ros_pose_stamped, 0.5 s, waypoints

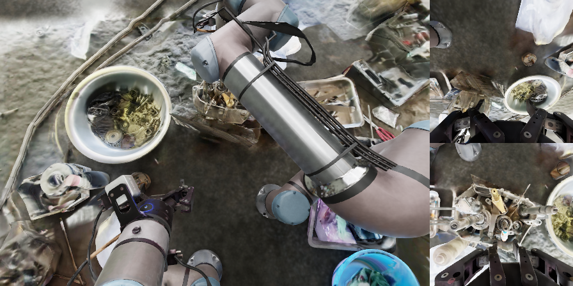R 523 -347 292, -2 7 -100, 60 80 4, 35. L 335 37 409, 38 -27 -89, 60 80 1, 87. Camera 277 -51 899, 10 -16 -98, -67 -74 5
right_pose: {position: {x: 0.5230, y: -0.3470, z: 0.2919}, orientation: {x: -0.315, y: -0.948, z: -0.031, w: 0.023}}
right_gripper: {position: 0.0346}
left_pose: {position: {x: 0.3354, y: 0.0369, z: 0.4087}, orientation: {x: 0.309, y: 0.921, z: -0.070, w: 0.228}}
left_gripper: {position: 0.0873}

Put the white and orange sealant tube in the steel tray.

right_pose: {position: {x: 0.5198, y: -0.3406, z: 0.2407}, orientation: {x: -0.311, y: -0.949, z: -0.035, w: 0.026}}
right_gripper: {position: 0.0345}
